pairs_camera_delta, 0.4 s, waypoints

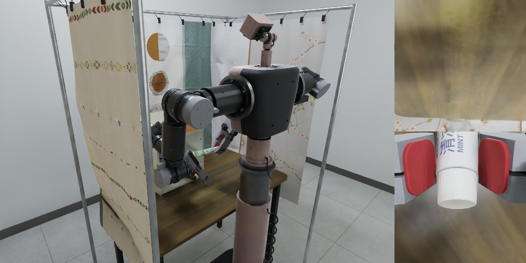R 108 107 1403, -45 80 39, -6 -47 88, 23. L 19 254 1348, 43 66 62, -65 -26 72, 106. Camera 805, 0 -94 -34

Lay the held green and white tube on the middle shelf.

R: position x=-47 y=+0 z=+14 rotation rx=-5.8 ry=+19.5 rz=+13.3 grip=-1 | L: position x=+0 y=+0 z=+0 grip=+1
